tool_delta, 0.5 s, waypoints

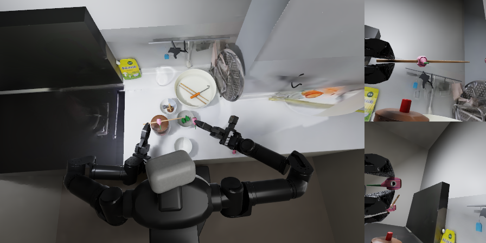R 61 930 283, -87 -35 35, -25 92 29, 25. L -201 997 287, 24 -41 88, 22 91 36, 6. Camera 1219, -1 96 29, 100 1 0

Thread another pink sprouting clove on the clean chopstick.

R488505515501500502475 L501501499500500500494
